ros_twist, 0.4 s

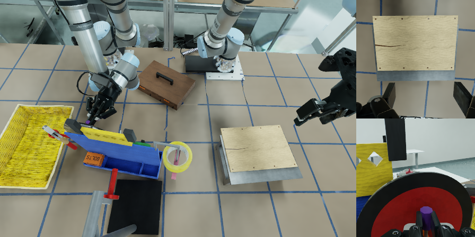R 557 -288 231, 89 -42 -19, -43 -90 -1, 14. L 640 413 412, 0 0 -100, -8 100 0, 76. Camera 860 13 813, -48 5 -87, 1 100 5

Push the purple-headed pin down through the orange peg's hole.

right_twist: {linear: {x: 0.000, y: 0.001, z: -0.013}, angular: {x: 0.00, y: 0.00, z: 0.00}}
right_gripper: {position: 0.000}
left_twist: {linear: {x: 0.000, y: 0.000, z: 0.000}, angular: {x: 0.00, y: 0.00, z: 0.00}}
left_gripper: {position: 0.076}
